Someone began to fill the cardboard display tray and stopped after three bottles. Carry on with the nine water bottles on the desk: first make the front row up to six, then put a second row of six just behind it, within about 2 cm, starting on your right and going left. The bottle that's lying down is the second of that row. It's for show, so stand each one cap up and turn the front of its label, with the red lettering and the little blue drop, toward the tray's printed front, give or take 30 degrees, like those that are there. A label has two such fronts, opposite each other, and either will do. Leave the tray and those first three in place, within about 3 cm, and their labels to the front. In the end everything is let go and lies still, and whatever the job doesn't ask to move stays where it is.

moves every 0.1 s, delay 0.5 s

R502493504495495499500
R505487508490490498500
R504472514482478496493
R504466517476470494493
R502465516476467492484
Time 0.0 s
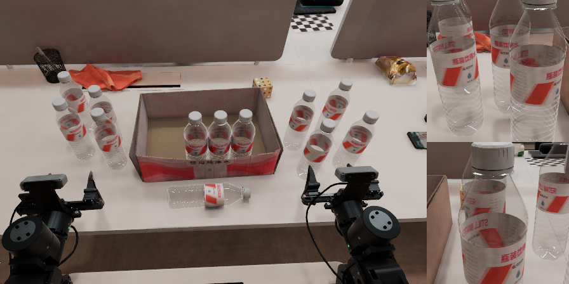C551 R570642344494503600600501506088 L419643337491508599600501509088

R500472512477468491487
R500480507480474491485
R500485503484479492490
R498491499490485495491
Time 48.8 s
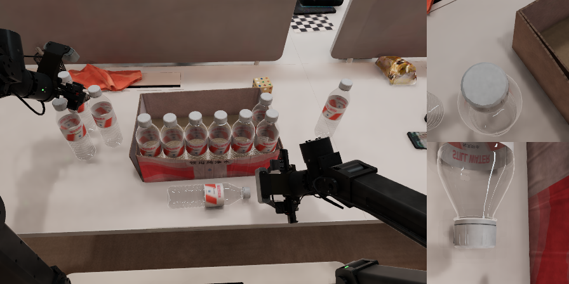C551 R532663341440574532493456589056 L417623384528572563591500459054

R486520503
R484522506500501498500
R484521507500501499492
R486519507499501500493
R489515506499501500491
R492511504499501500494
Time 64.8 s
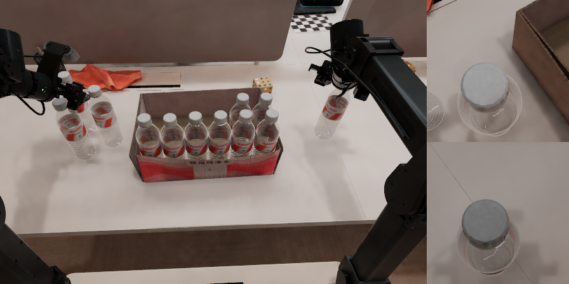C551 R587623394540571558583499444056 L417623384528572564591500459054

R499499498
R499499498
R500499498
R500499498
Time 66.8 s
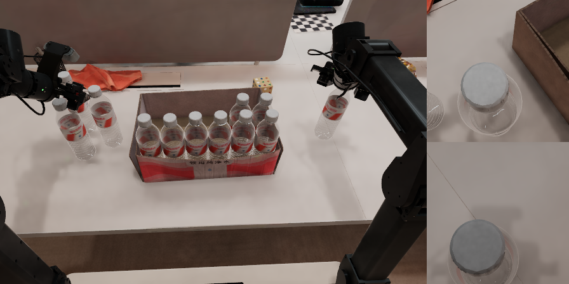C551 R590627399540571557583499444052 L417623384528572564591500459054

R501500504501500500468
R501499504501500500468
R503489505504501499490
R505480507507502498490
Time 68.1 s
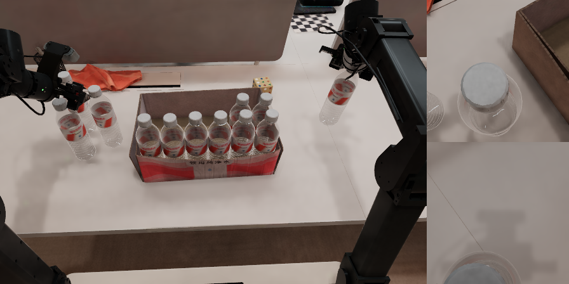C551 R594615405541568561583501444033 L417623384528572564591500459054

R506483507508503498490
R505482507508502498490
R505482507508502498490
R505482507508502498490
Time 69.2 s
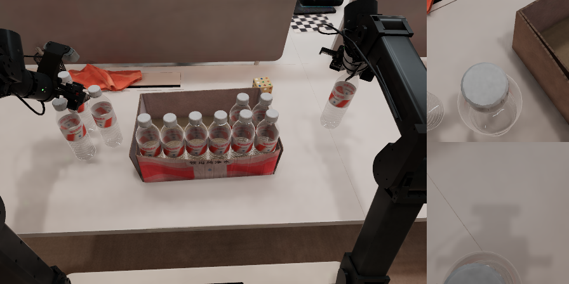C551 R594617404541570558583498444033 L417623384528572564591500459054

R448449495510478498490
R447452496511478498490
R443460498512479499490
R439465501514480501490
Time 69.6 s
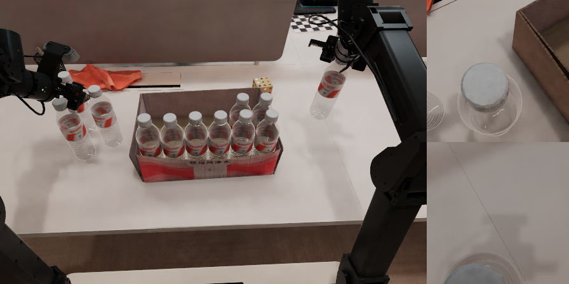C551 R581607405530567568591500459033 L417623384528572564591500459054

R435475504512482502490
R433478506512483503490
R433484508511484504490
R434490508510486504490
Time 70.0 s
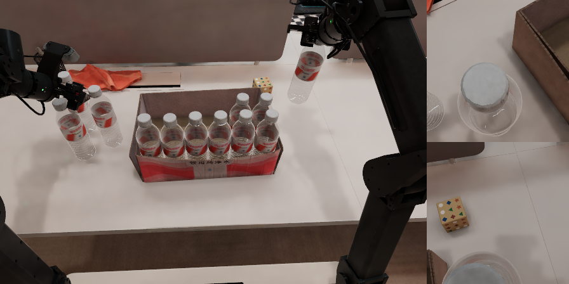C551 R561593402510562578599500487033 L417623384528572564591500459054

R435495504508487504490
R436498501507488504490
R442504495504489503490
R447509489501490502490
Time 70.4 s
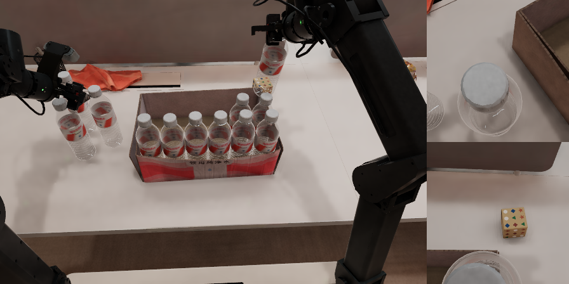C551 R536590401490557582599500512033 L417623384528572564591500459054

R461514489499493502490
R472518491498495502490
R487520496498498502490
R496517500500500502490
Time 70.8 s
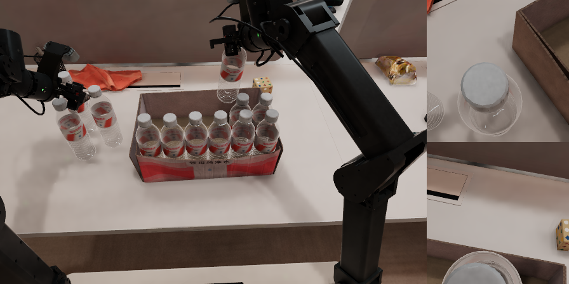C551 R512596399476557579596500529033 L417623384528572564591500459054

R502507500502501502490
R505498500503501502490
R506492500505501502490
R507492499505501502490
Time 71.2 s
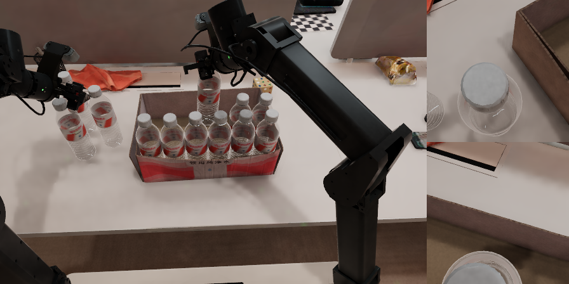C551 R499609393471565570592499539033 L417623384528572564591500459054

R506492499506501503490
R506492500506501503490
R503493503506501504490
R500495506506501504490
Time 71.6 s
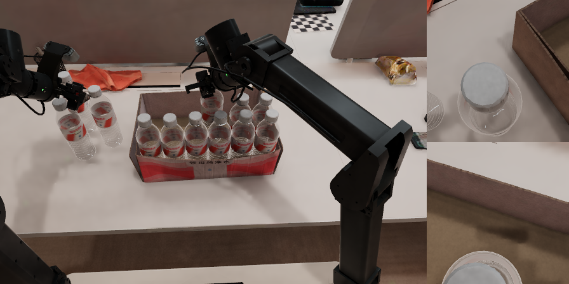C551 R501620390474571566592498539033 L417623384528572564591500459054

R499498506505501503490
R499500505505501503490
R500502502502500502490
R501504500500500502490
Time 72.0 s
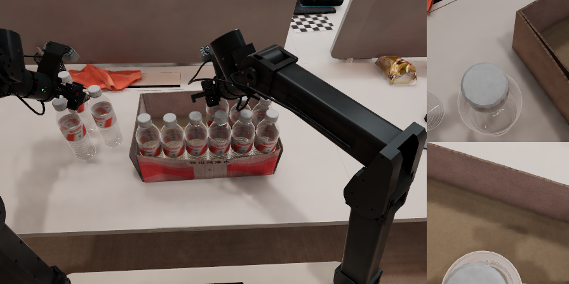C551 R504624387475571565592497539033 L417623384528572564591500459054

R501506498499499502490
R501511497498499501490
R500507499
R500503500499500500490
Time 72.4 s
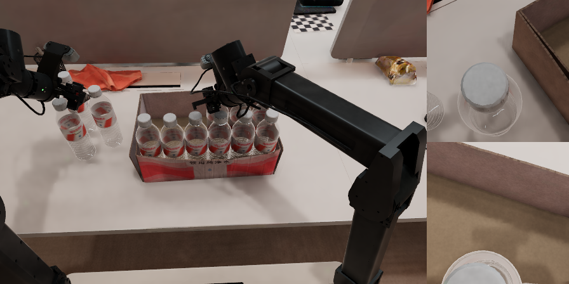C551 R504629387475572565592497539033 L417623384528572564591500459054

R500504500
R499504500
R499504500
R499504499
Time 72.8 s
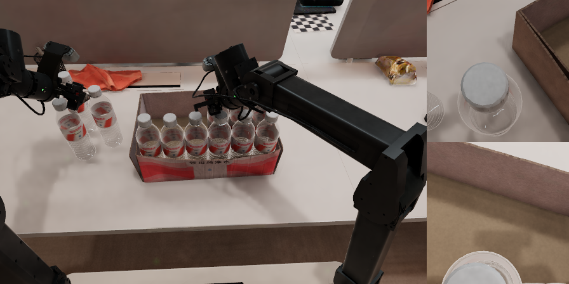C551 R505629387474571566592498539033 L417623384528572564591500459054

R499504499
R499504500
R499504500
R499504499
R499504500
R499504500
R499504499
R499504499
R499504500
R499504500
R499504500
R499504500
R499504499
R499504499
R499504500
R499503500
R499503499
R500504499
R499504499
R499503499
R499503499
R499504499499499500518
R499504499499499500518
R500503499499500500515
R501504499
R501505499
R500505498
R501505498
R502494495 L504507507
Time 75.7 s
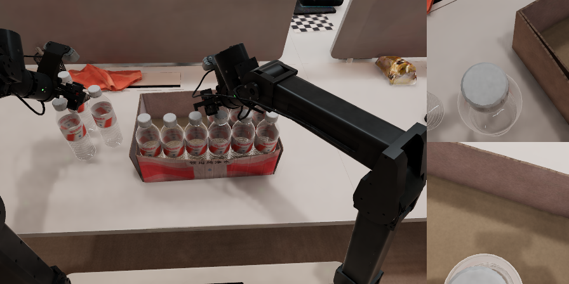C551 R504629387473570566592498539048 L417623384528572564591500459054

R503483491498500500500 L508513514
R518474483499503501500 L510518522500499500496
R531472477501505502500 L510519525
R550478473504508502500 L508514522501499500491
R562487472505509502500 L506508518501499500493
R567490473506510502506 L502502511501499500460
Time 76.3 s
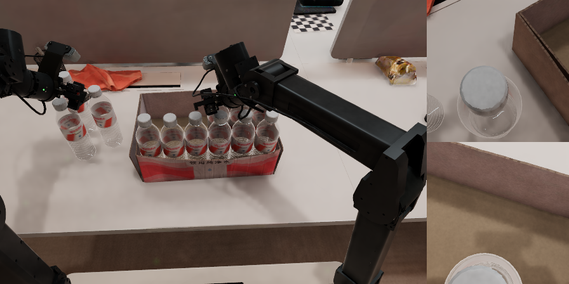C551 R505627387473570566592498539050 L418623385528572564591501459054

R565491474507509502506 L500500506501499500460
R564495473507509501500 L501491505503500499468
R563496473507508501500 L503481507506501499468
R556497475506507501500 L504460507508502498468
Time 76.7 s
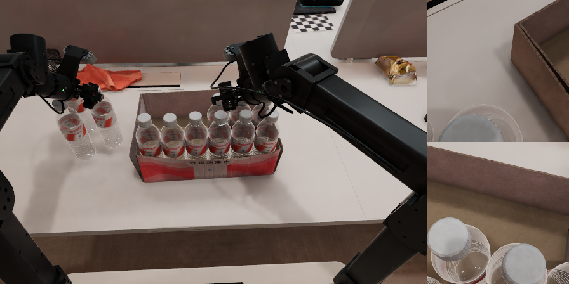C551 R518616378476566571595500533050 L422630393529572563591500459046

R549499478506505501500 L505439508510502498490
R538501483504503501500 L505441507511502498490
R529501487503502500500 L505456505508502498490
R516503492 L505480502504502498490
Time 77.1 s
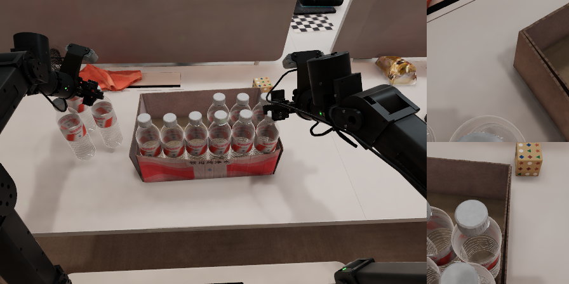C551 R550611366487556582599500516055 L422630394528572564591500459033

R509504495 L505492502504502498490
R499506499 L504491505505502498490
R493507501497498501500 L504485507507502498490
R493507501497498501500 L504480508509502499490
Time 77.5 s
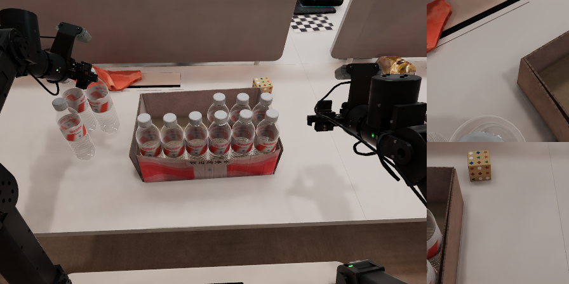C551 R566609360493550587600500507055 L422616396528569567591503459033

R497506500 L504481508508502499490
R499504500 L504481508508502499490
R499504500 L504481507508502499490
R498505500 L504482507508502499490
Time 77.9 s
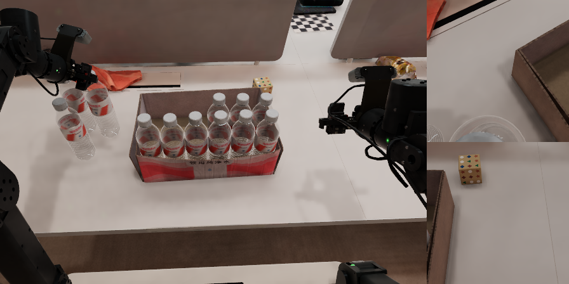C551 R569609358493548587600500508055 L422618394528571564591500459033

R498505499 L504482507508502499490
R498504500 L503482507508502499490
R498504500 L503482507508502499490
R498504500 L504482507508502498490
R498504499 L504482507508502498490
R498505499 L504481507508502499490
R498504499 L504481507508502499490
R498504499 L503481507508502499490
R498504499 L503481507508502499490
R498504499 L503482507508502498490
R498503500 L504481507508502498490
R498504500 L505481507508502499490
R499503499 L504482507508502499490
R499503499 L503481507508502499490
R499503499 L503481507508502499490
R499503500 L504481507508502499490
R499503500 L504481507508502498490
R499503500 L503481507508502498490
R499503500 L504481507508502499490
R499503500 L505481507508502499490
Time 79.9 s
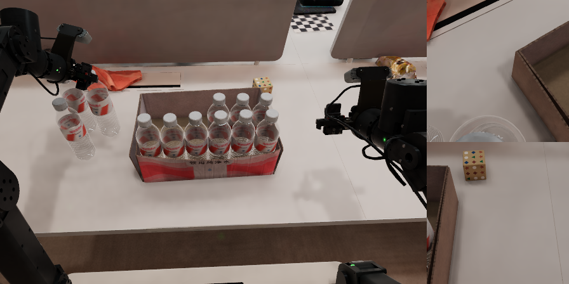C551 R568610358492549587600500509055 L422618395528571564591500459033

R499502500 L504481507508502499490
R499502499 L503481507508502499490
L503481507508502499490
L503481507508502498490
L504481507508502498490
L504481507508502499490
L506472504508500499490
L508462501508498499490
L512444496508495499490
L515431491508493498490
L519432489509492497490
L522442489508491497490
L530458493507491497490
L536466497508492497490
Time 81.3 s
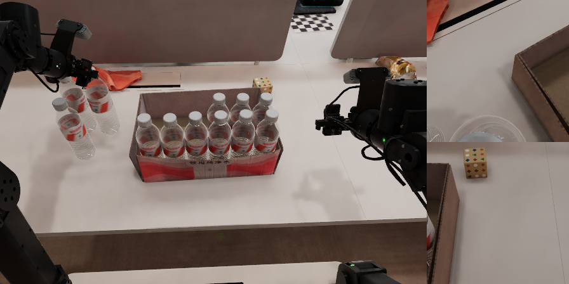C551 R568610358492550586600500509055 L424613394526571565593501462033

L549476504509492496490
L557480508510491496490
L560489513510491496490
L558495517510490495490
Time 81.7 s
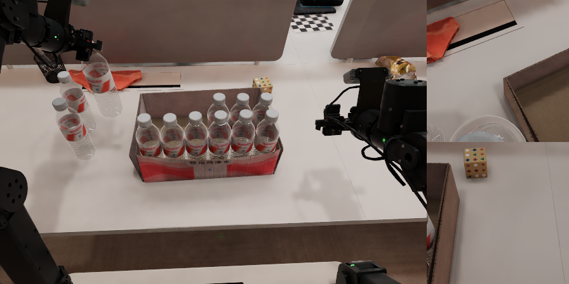C551 R568610358492550586600500509055 L432593389520568571596502472033

L553503519510489496490
L549509519510489496490
L541514516509490496490
L535517514508491496490
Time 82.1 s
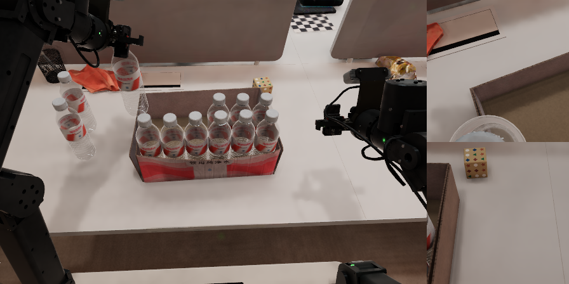C551 R568610358492550586600500509055 L456592388515567573598502479033

L520515511506492497490
L510513509505493497490
L505505505504495496490
L505499504505495495490
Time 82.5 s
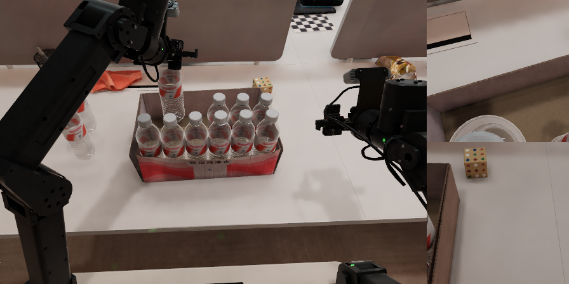C551 R568610358492550586600500509055 L475602391510567574599502485033

L508492502507496494490
L510488501508497493490
L508484501509497494490
L507483502509497494490
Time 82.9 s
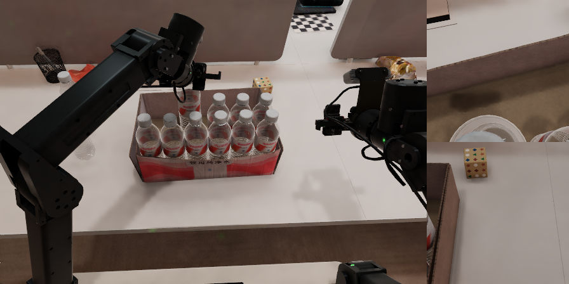C551 R568610358492550586600500509055 L484618390507571570599501489033

L505486505509497495490
L503490507509497495490
L503492507508497496490
L503491507508497496490
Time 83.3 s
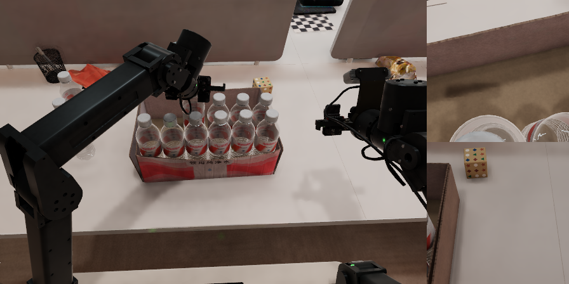C551 R568610358492550586600500509055 L488624388509573568599498489033

L502493505506498498490
L501500503503499500490
L501505501501500502490
L501510499499500503490
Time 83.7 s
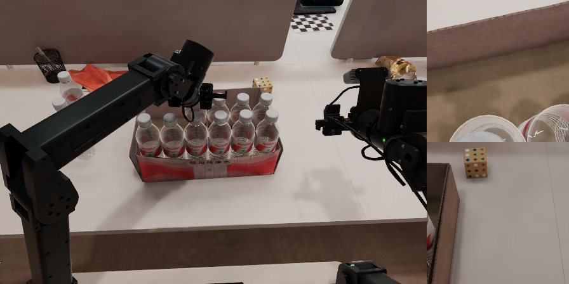C551 R568610358492550586600500509055 L488629387508573568599499490032

L500506501499500501490
L500502502500499500490
L500503502
L500503502
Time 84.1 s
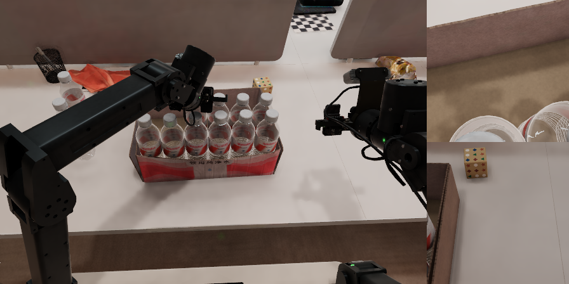C551 R568610358492550586600500509055 L489629386508572569599499490032

L500503502
L500503502
L500503502
L500503502
L501503501
L500503501
L500502501
L500502501
L500503501
L500503501
L500503501
L501502501
L500502501
L500503500
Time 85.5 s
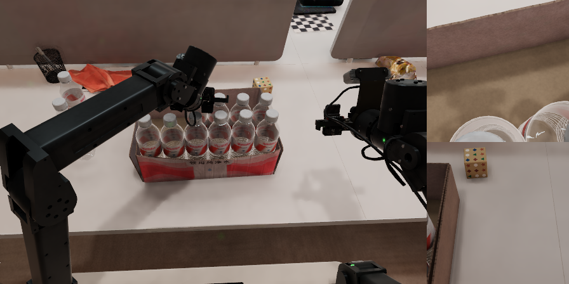C551 R568610358492550586600500509055 L489629386507571570599500490032

L500502500
L500502500500500500518
L500503500500500500518
L500502500500500500515
hold
L499497500
L499497500
L499497499
L498486495500500501500
L497475492501501502500
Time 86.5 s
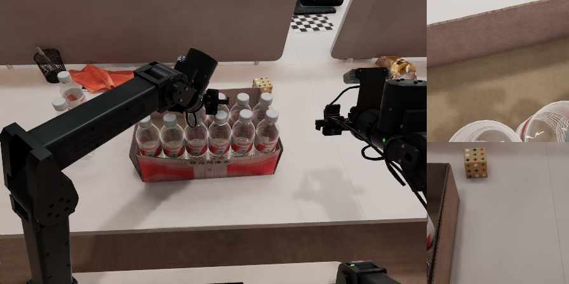C551 R568610358492550586600500509055 L489631387507572569599500490049

L488469491
L479469491501498502500
L458474497502495502500
L442483502502492502500
L432492507502491502505
L434496509503492501505
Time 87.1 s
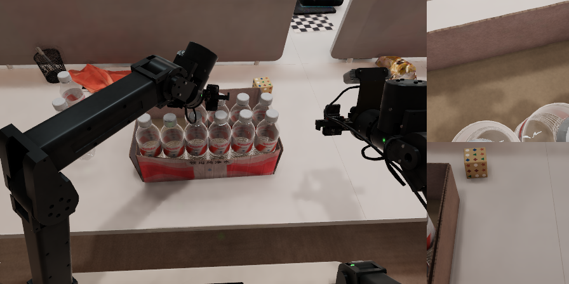C551 R568610358492550586600500509055 L489626386508572569599500489050

L432497511503493500500
L431497512504493500500
L430498512504492501500
L431499512504492501500
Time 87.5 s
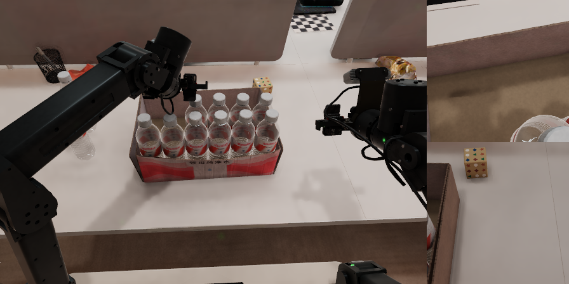C551 R568610358492550586600500509055 L473619386501571570600501497051

L431499512503493501500
L431499512503493501500
L438499511503494501500
L445502511502494502500
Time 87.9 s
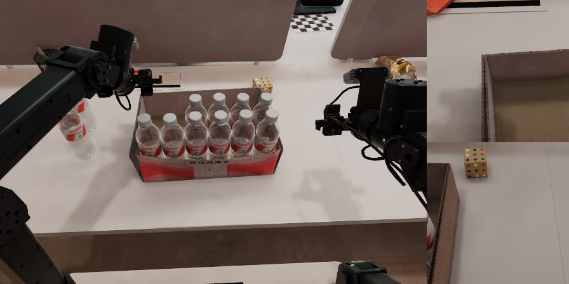C551 R568610358492550586600500509055 L445621390493569572600501509054

L458502509502496502500
L467498507502497501500
L479495505
L487496503502499501500
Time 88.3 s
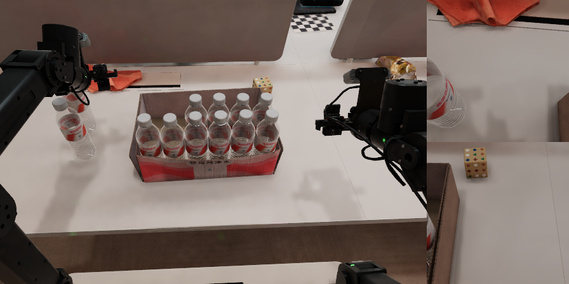C551 R568610358492550586600500509055 L417622394484567572598501522054

L498496501
L505495500501501501500
L504497498
L503497498
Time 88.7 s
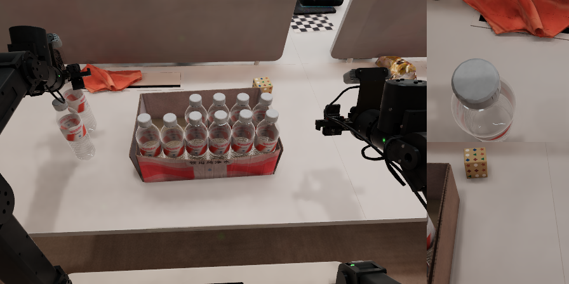C551 R568610358492550586600500509055 L400624397478567571596501529054

L501497498
L501496498
L501496498
L501496498
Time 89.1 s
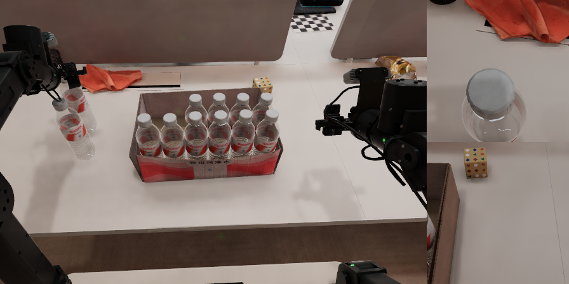C551 R568610358492550586600500509055 L399624398478566572596501529054

L501496498
L501496498
L501497498
L500497499
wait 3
L497505507
L496512516
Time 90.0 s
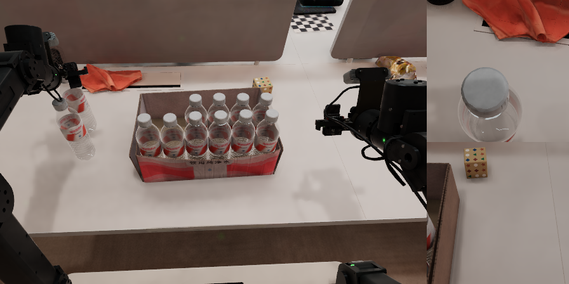C551 R568610358492550586600500509055 L400623398478565572596501528054

L494517524500501501496
L492517528
L493510524501500500491
L495507519501500500493
L497503510501500500460
L498501505501500500460
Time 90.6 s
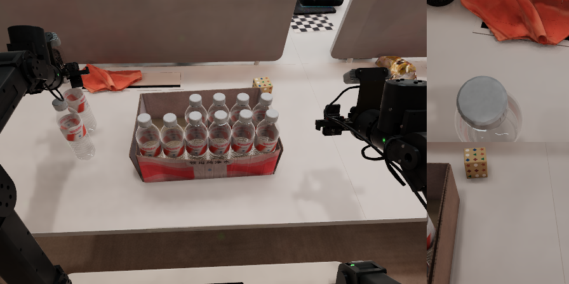C551 R568610358492550586600500509055 L399626401478566572596501528053

L499500502501500500468
L499500502501500500468
L499500502501500499468
L498489505504500500490
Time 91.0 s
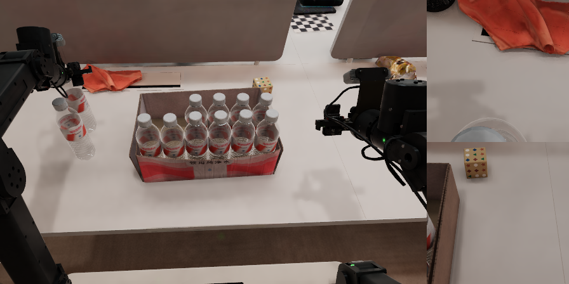C551 R568610358492550586600500509055 L397630409478566572596502528039

L497478507507500501490
L497455508510500501490
L497433509512500502490
L497433509512499502490
L497447507510499502490
L498476504506499501490
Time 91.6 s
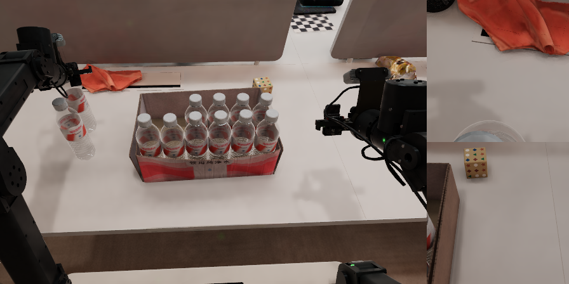C551 R568610358492550586600500509055 L396630409478566572596502528033

L498493503504499501490
L498491505506499501490
L497482507508499501490
L497476508509499502490
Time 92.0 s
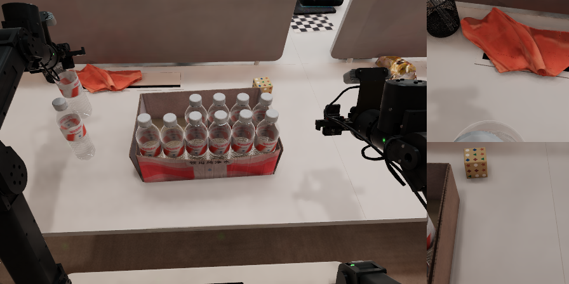C551 R568610358492550586600500509055 L396613410478561576596501527033

L497475509510499502490
L497476508509499502490
L497476508509499502490
L497476508509499502490
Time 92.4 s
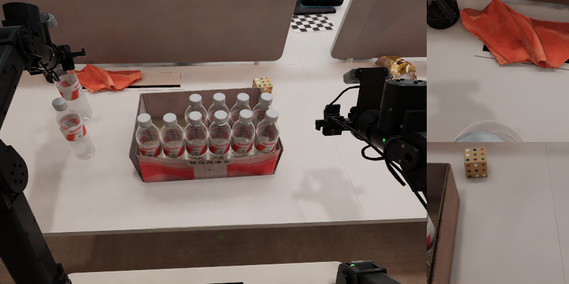C551 R568610358492550586600500509055 L397618409478565572596502527033

L497477508509499502490
L497477508509499501490
L497480507508499501490
L498483506507500501490
L498483506507500501490
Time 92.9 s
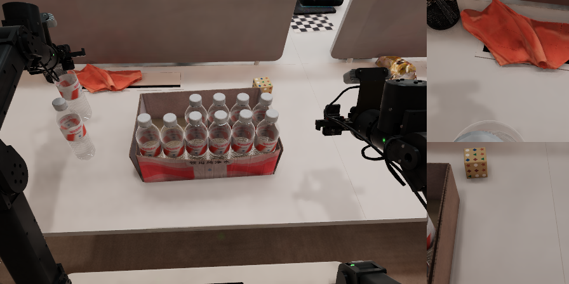C551 R568610358492550586600500509055 L396617409478565573596502527033

L499483506507500501490
L507479503507504501490
L516474500507509501490
L531463494507517501490
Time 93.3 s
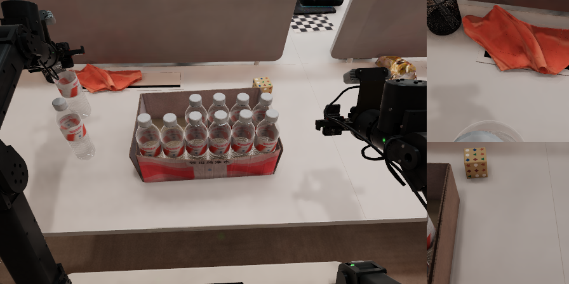C551 R568610358492550586600500509055 L396616410478564574596502528033

L544453488506523500490
L553447483506527500490
L555446480506528500490
L555450478506528500490
L555455477506529500490
L557464479507530499490
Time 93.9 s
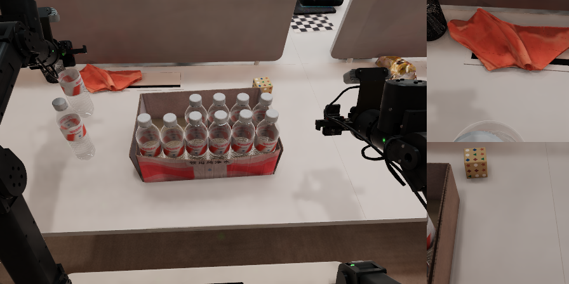C551 R568610358492550586600500509055 L405610407489564576599502512033

L560471482508530498490
L560482486508530497490
L559485488509531495490
L555491490508532495490
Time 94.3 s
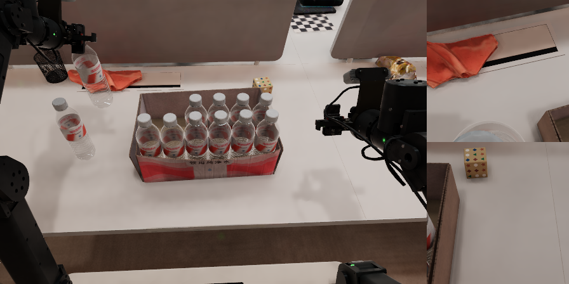C551 R568610358492550586600500509055 L422595401513561578598502482033

L553494492508532495490
L548507493506532496490
L544517490504533496490
L539528490502531497490
